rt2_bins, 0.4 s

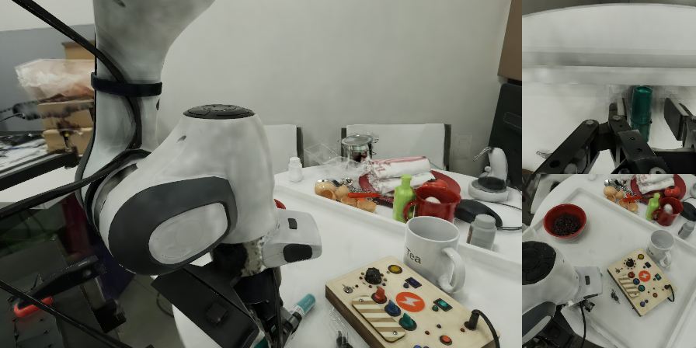R 363 -98 23, 8 2 -100, -8 100 1, 42. Camera 159 -362 425, 60 70 -39, 74 -67 -8

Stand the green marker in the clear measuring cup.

0 128 128 128 128 128 128 132
